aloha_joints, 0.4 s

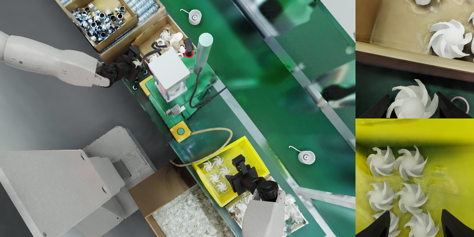R joints -62 -61 92 87 -26 -22 62, 510 -295 73, -18 40 -90, 97 -9 -24, 53. L joints 5 62 -49 -113 88 7 -54, 453 313 20, 60 14 -78, 25 -97 2, 49. Camera 397 -85 1117, 6 9 -99, 82 -58 -1
[0.092, 1.079, -0.852, -1.969, 1.539, 0.114, -0.945, 0.54, -1.081, -1.067, 1.598, 1.524, -0.457, -0.386, 1.079, 0.59]

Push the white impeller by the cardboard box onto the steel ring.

[0.113, 1.074, -0.848, -1.956, 1.626, 0.205, -0.974, 0.07, -1.081, -1.067, 1.598, 1.524, -0.457, -0.386, 1.079, 0.59]
